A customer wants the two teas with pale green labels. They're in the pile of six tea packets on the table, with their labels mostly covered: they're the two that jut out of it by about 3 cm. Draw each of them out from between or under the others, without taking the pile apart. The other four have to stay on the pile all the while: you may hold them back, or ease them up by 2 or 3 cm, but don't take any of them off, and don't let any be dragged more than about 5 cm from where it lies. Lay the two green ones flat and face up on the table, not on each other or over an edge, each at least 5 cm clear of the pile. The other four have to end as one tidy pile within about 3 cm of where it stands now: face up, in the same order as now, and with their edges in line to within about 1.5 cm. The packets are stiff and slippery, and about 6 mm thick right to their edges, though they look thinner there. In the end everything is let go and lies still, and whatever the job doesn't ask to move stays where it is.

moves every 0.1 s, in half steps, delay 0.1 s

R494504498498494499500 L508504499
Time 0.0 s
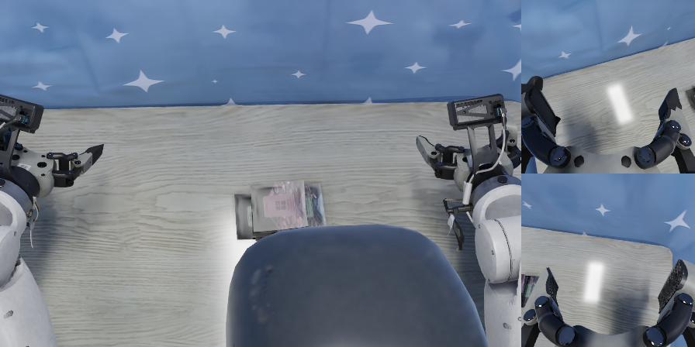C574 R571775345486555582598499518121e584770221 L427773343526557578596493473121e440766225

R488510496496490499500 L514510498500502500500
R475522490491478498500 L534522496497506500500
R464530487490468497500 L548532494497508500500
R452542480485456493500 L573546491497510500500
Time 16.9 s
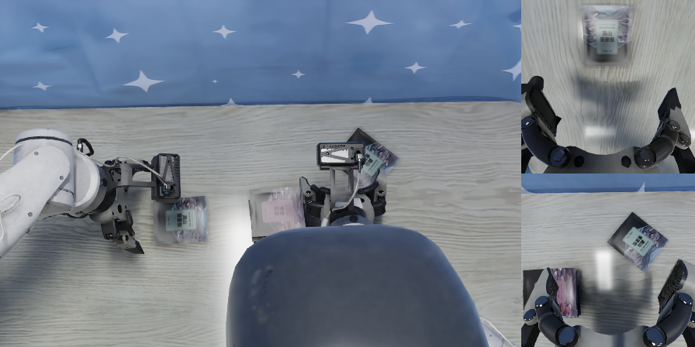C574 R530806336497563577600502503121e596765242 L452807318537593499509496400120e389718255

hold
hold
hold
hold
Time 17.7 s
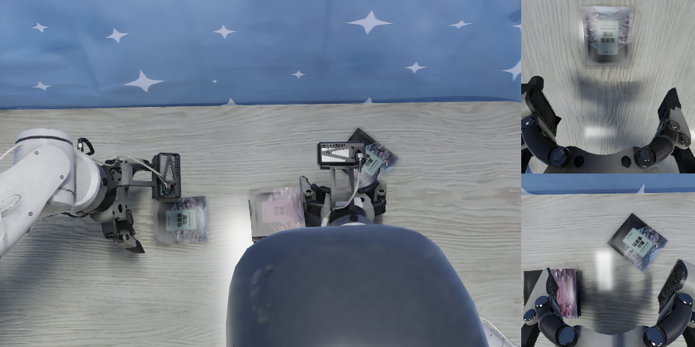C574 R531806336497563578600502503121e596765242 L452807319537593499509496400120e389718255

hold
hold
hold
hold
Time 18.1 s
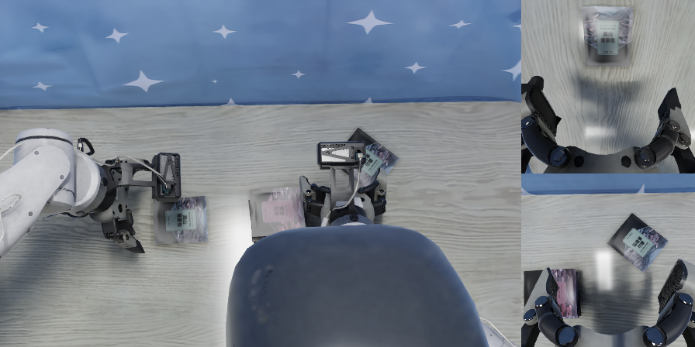C574 R531806336497563578600502503121e596765242 L452807319537593499509496400120e389718255

done
